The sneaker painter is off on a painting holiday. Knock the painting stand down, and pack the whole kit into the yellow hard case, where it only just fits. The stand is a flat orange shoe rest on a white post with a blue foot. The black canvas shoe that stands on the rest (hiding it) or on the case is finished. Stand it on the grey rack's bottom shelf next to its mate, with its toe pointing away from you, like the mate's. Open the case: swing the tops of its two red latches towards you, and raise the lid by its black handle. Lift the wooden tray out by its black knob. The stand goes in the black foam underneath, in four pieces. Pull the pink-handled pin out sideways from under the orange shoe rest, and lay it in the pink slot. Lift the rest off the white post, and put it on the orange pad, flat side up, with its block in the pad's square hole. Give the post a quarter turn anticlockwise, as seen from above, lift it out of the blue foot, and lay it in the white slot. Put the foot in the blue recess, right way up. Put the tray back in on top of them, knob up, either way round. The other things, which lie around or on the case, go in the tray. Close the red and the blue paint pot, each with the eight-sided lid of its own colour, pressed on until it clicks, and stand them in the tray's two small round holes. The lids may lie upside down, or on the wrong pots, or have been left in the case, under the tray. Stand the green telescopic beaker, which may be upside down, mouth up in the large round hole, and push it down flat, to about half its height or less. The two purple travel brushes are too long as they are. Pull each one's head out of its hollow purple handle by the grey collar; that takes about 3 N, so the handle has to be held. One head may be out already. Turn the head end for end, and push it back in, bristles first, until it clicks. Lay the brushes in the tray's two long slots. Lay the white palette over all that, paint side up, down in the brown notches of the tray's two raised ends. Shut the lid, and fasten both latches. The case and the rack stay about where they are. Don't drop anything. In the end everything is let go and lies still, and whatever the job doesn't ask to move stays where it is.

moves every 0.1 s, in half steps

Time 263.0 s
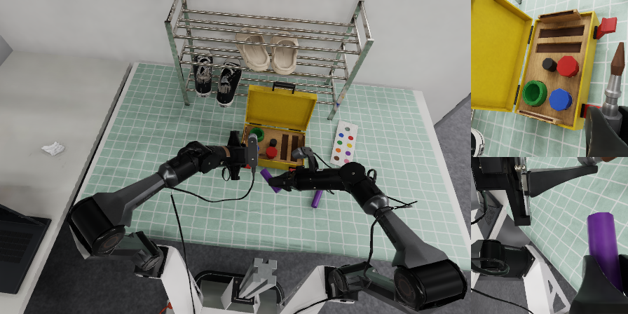C559 R532675333420556521559569542020 L517674354557570544494556418017

L502498501580592563490
L502500501581592563490
L501502503555562543490
L499502502530532523490
L499502502510510508490
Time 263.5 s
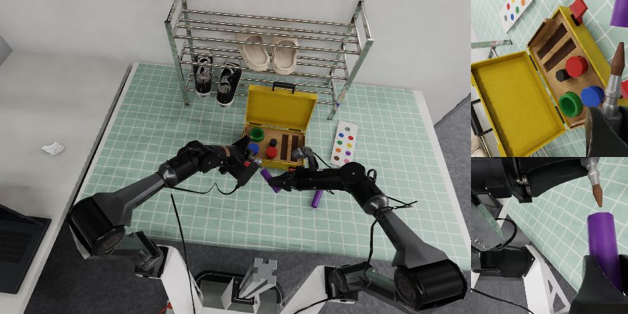C559 R532675332420556521559569542020 L517674354557570544444572459017

hold
hold
hold
L505500498498504499490
L509500493494510498490
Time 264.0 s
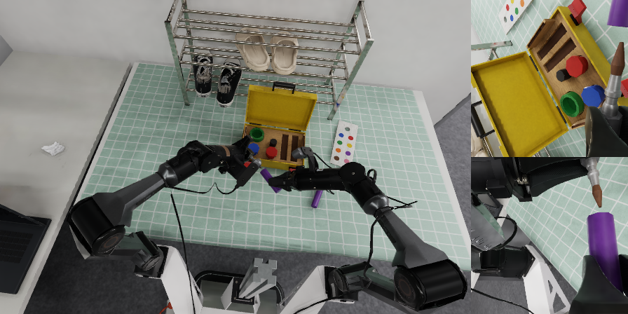C559 R532675332420556521559569542020 L517674354557569544442572461017

L509500493494508498490
L506500494494504498490
L505504498494500498490
L503506499
L503506499
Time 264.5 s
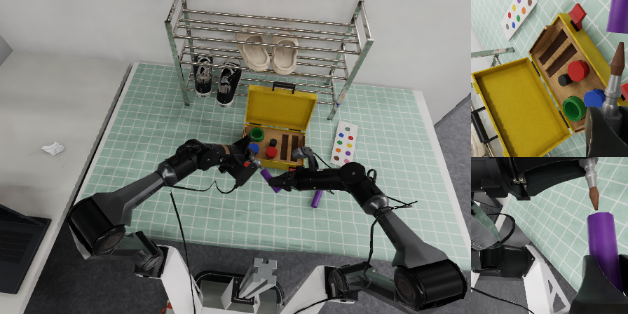C559 R532675332420556521559569542020 L518674353559569541442572462017

L503506499
L503506499
L503504499
hold
hold
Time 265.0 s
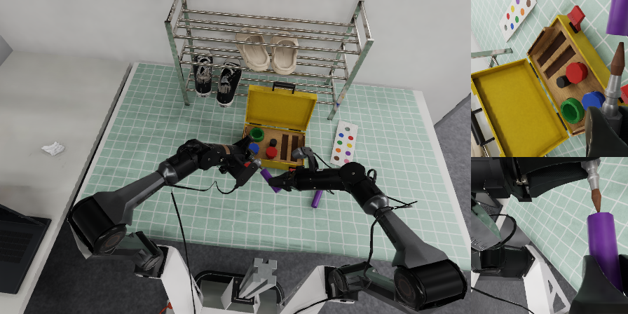C559 R532675332420556521559569542020 L518674353559570540442572461017

hold
L505500493
L509500486
L511500483
L513500477
L516500474
L519498471
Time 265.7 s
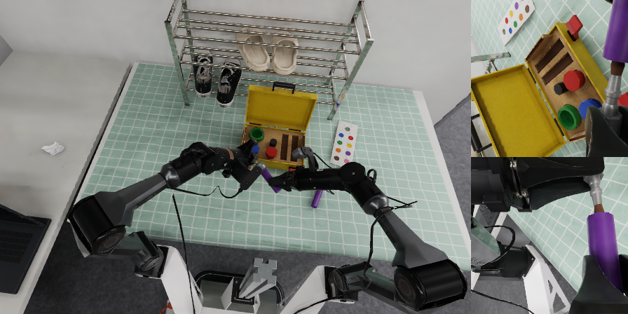C559 R532675332420556521559569542020 L521675349559571539442571459017

L520496469
L522496468
L522496469
L519496471
L514496479
